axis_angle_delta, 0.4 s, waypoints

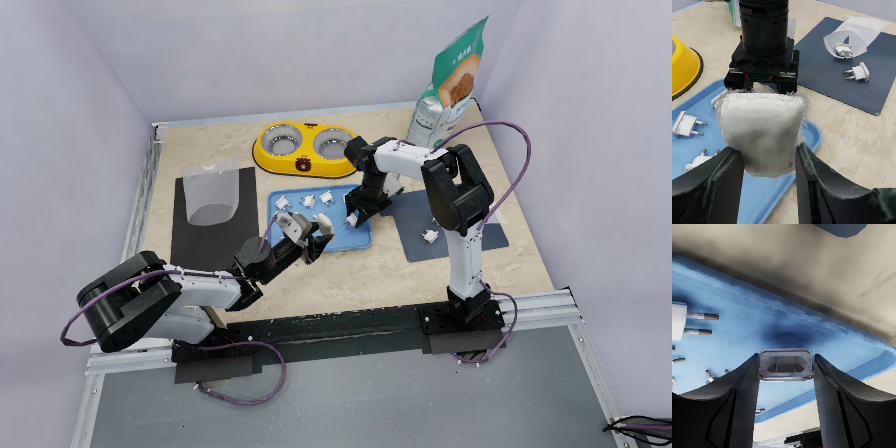R 303 -77 28, -6 11 -99, -86 -50 0, 39. L 213 15 141, 60 -80 -2, -80 -60 0, 34. Camera -190 12 889, 49 -3 -87, -10 -99 -2

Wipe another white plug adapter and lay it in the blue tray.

right position: 0.9 -0.7 -0.9; rotation: -1.00 -0.06 0.01 1.6; gripper: 0.0
left position: 0.0 0.1 -0.1; rotation: 0.79 -0.10 -0.61 0.1; gripper: 0.0
